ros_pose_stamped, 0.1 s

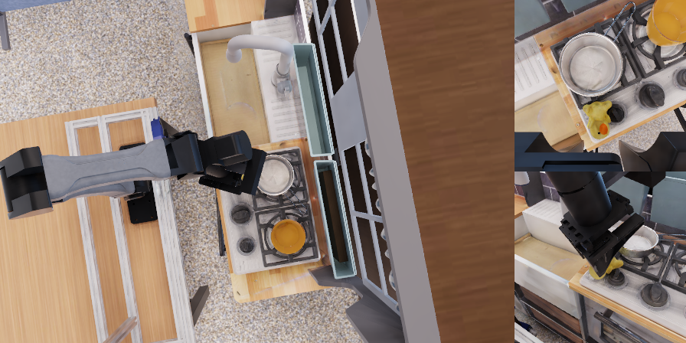R 217 -1 50, 33 -17 -93, -43 -90 2, 54. Camera 291 -72 962, 1 5 -100, 98 -17 0
pose: {position: {x: 0.2173, y: -0.0011, z: 0.0505}, orientation: {x: 0.958, y: -0.216, z: 0.182, w: 0.049}}
gripper: {position: 0.0541}

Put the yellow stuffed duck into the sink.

pose: {position: {x: 0.2264, y: 0.0004, z: 0.0381}, orientation: {x: 0.956, y: -0.218, z: 0.191, w: 0.047}}
gripper: {position: 0.0559}
